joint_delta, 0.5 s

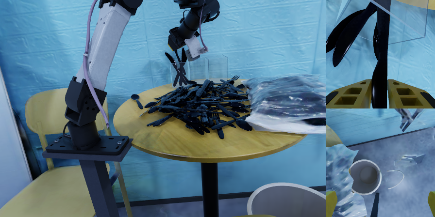R joints -13 76 99 -83 -6 -12, 276 -374 313, 50 0 -87, 1 -100 1, 94. L joints -32 126 111 -60 -51 98, 474 189 157, 56 57 -60, -79 59 -17, 15. Camera -416 -4 283, 88 27 -38, 25 -96 -12

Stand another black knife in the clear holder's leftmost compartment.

L497517483504495498496
